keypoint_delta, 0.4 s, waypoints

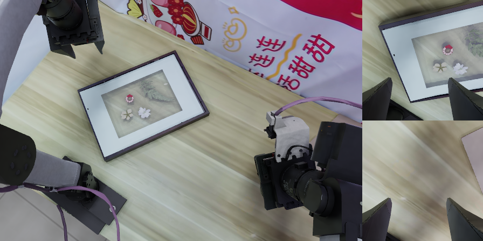R 197 547 38, -7 94 32, 98 0 22, 57. L -215 499 336, -6 96 28, 98 0 20, 59. Camera 699, 0 95 31, 100 0 0

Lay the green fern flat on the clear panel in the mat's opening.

done
